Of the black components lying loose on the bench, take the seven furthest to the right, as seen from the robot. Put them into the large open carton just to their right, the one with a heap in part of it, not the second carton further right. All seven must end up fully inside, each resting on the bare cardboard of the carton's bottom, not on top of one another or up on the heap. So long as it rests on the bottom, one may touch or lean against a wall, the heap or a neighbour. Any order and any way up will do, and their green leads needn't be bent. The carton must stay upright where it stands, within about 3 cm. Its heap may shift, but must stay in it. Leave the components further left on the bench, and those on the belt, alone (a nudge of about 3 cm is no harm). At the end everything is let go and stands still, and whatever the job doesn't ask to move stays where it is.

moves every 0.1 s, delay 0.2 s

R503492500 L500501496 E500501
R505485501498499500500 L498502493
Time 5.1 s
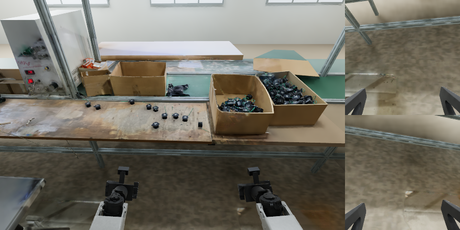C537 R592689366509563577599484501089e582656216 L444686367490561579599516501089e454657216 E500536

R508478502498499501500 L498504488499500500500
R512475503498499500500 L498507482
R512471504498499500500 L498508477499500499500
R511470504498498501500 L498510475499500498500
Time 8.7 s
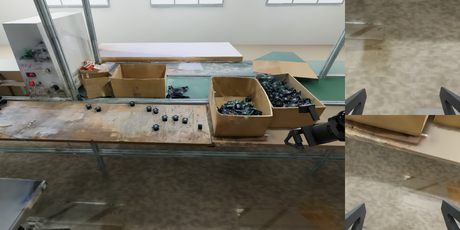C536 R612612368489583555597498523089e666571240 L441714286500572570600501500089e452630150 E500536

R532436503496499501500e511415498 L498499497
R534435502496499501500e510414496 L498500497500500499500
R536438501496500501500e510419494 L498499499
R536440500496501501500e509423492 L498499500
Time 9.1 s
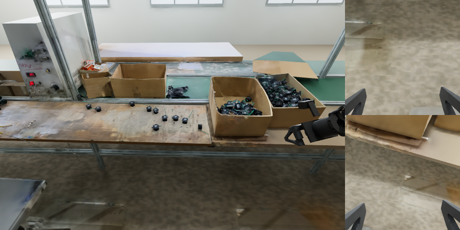C536 R611609369488583554597497525089e666566242 L441715284500572570600500500089e452629149 E500536

R538441499496501502500e509428489 L498499500
R540440499496502502500e509423489 L498498500
R540440498496502502500e508427487 L498498500
R541442498497502502500e508425488 L498497500
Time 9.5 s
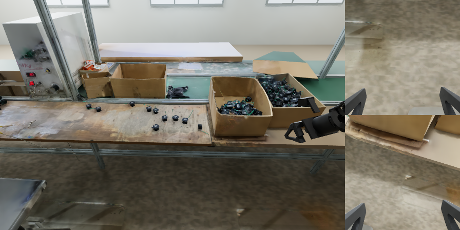C536 R611606369488584553596498526089e667561244 L441715284500572570600500500089e452629148 E500536

R542446498497502502500e507434486 L499497501
R541451498497502502500e507435487 L500497501
R540459498497502502500e506445487
R537465498497502502500e506454487
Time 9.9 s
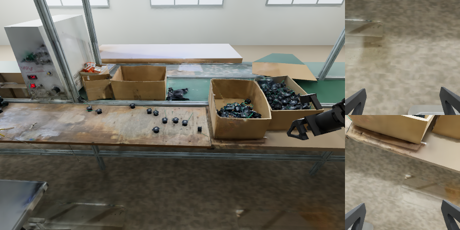C536 R614606367488584552596498526089e668559241 L441721282501572569600499499089e452632148 E500536

R535471498498502502500e505463488
R532476498498502502500e505469488 L501503500
R529478498498502502500e504474489 L500502501
R526478499e503477490
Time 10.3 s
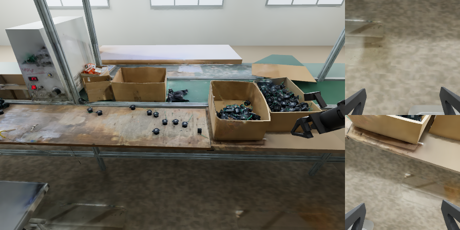C537 R615607371486585550596499530089e671557246 L442726281499572569600500502089e457635149 E500536

R522480500e503481492
R519482501e502485493
R515484501e502488495
R511485502
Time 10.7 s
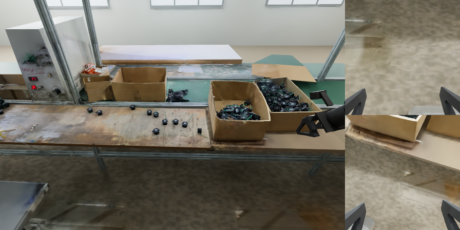C537 R619605371485586549596500529089e671554245 L442726281499572569600500502089e457635149 E500536

R506487503
R502491503
R502497501
R502498501
